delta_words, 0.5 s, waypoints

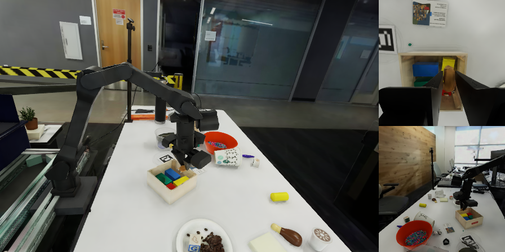R 28 405 545, 9 99 10, 73 0 -69, 16. Camera 499, 5 41 91, 99 -11 0

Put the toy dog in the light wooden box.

R left 1 down 16 near 4 tipaway 0 close 15
